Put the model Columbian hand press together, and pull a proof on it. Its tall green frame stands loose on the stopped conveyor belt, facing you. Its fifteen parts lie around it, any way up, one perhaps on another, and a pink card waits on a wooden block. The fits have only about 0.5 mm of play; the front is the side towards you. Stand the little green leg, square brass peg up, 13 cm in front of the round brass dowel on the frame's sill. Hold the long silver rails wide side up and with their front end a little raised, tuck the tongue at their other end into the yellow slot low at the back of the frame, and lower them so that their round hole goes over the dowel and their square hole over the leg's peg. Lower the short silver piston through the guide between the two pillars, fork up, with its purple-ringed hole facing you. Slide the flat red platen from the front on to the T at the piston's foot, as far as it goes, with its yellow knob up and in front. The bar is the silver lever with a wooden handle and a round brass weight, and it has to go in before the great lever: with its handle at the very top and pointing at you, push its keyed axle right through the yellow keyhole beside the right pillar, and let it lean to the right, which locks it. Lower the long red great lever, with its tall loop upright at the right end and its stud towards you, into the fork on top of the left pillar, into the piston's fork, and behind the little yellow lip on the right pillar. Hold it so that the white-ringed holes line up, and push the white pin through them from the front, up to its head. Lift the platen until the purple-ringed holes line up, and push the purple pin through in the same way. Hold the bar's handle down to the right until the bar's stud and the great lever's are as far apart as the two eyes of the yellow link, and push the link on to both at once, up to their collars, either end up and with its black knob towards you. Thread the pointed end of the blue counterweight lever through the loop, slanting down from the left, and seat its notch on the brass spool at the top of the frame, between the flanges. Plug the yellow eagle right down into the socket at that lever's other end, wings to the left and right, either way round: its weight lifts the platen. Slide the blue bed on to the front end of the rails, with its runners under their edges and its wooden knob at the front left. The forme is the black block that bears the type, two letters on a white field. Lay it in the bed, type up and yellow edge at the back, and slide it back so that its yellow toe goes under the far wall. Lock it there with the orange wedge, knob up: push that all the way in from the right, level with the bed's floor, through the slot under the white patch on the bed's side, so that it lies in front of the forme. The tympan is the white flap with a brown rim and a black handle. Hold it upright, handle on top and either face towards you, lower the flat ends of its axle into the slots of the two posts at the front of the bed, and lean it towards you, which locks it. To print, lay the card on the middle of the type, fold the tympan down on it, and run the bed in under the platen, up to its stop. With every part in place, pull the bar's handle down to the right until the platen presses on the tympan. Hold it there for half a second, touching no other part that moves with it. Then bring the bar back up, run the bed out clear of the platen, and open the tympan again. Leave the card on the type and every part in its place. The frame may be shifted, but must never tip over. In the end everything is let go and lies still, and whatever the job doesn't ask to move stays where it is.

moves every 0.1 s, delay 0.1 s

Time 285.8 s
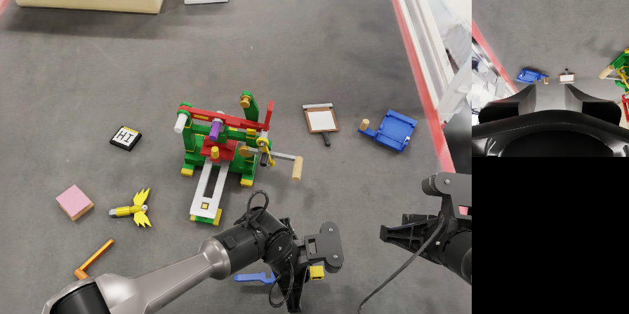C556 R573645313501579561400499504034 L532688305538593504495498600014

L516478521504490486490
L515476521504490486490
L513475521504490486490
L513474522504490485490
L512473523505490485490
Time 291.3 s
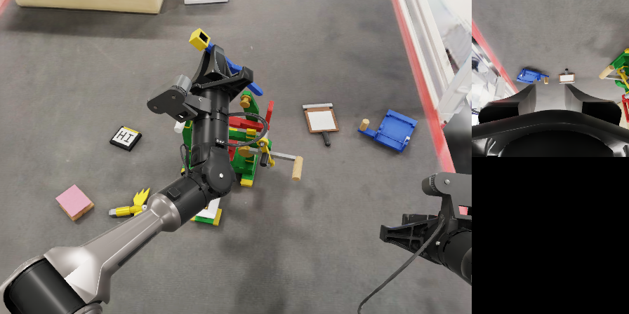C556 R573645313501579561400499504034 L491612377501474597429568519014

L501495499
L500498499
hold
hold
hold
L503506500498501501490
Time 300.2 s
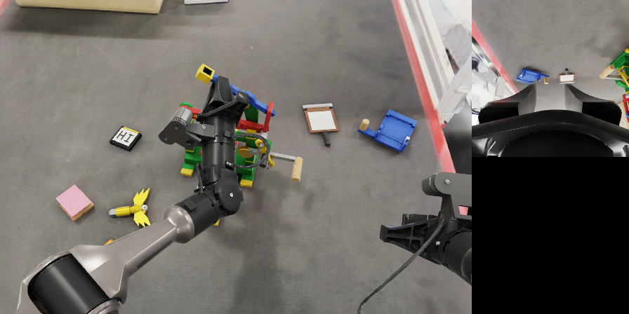C556 R573645313501579561400499504034 L493631377499484599450586514014

L495517502496499495490
L496515501496500492490
L497514501497500494490
L497512501497500496490
L498511501
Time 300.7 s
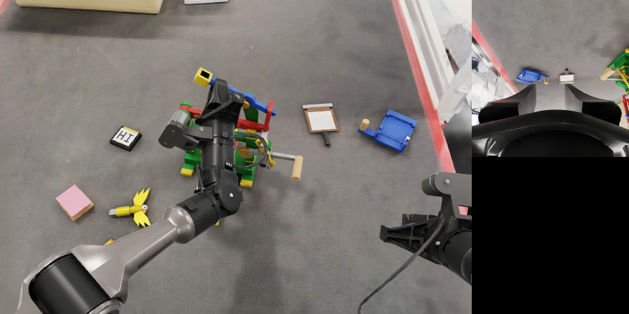C556 R573645313501579561400499504034 L493633377497486599457590512014

L498510501
L498510501
L498510501
L498509501
L499508501
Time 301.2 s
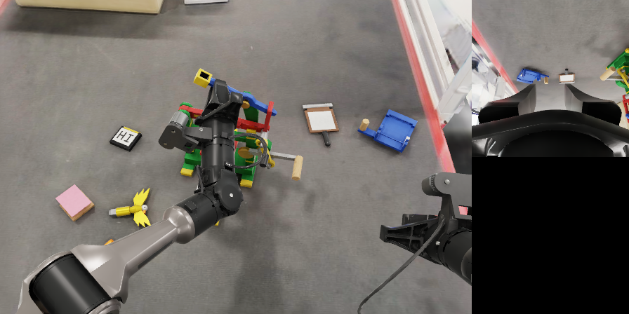C556 R573645313501579561400499504034 L492633377497486599459591511014

L499508501
L499508501
L501505501499499504490
L503502501500499506490
L504500500501499508490
L505495499501499509490
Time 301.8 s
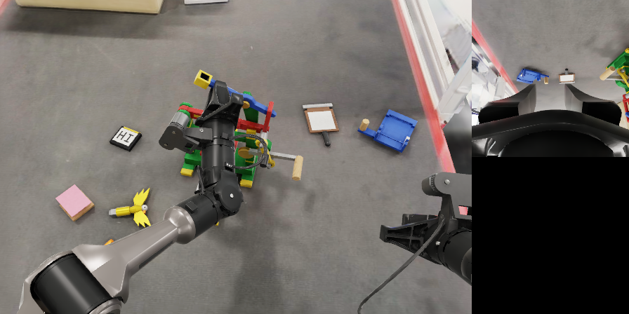C556 R573645313501579561400499504034 L492635378497487599456589510014

L506493499502500508490
L506490499502500508490
L506488499503500508490
L507487498503500508490
L507486498503501508490
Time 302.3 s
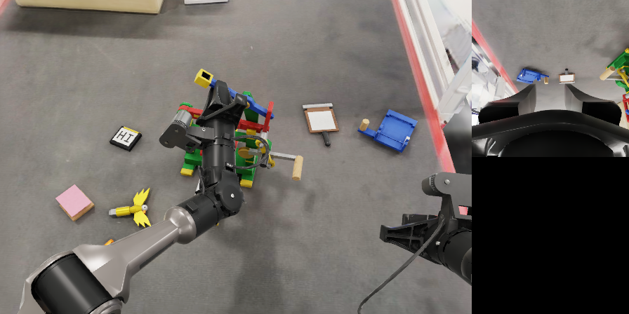C556 R573645313501579561400499504034 L493634378497486599449585510014

L507484498504501508490
L507483498504501508490
L507481497504501508490
L508479497504501508490
L508478497504501507490
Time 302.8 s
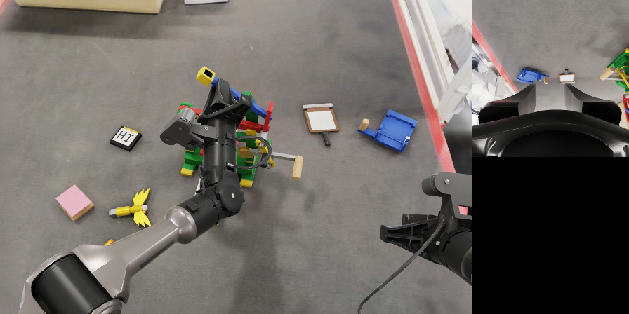C556 R573645313501579561400499504034 L493633377498485599442581511014

L504480497504501505490
L500483498504500503490
L498484499504500502490
L496485499504500502490
L494486499504499502490
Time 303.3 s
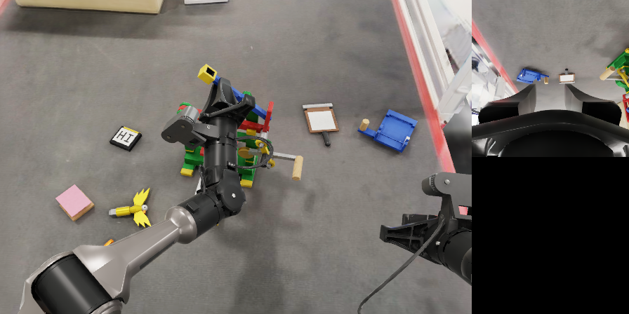C556 R573645313501579561400499504034 L494632377498484599438578512014

L492488499503499500490
L490490499503499499490
L490490500503498499490
L489492500503498498490
L489493501503498498490
